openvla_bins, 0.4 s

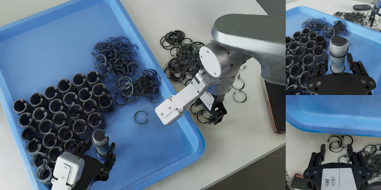R 147 35 837, 0 44 90, -53 -76 37, 46. L -90 110 760, 38 -69 61, 92 35 -18, 40. Camera 801, 0 -44 -90

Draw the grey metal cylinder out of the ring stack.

129 134 139 129 128 129 167 129 125 130 128 127 128 0
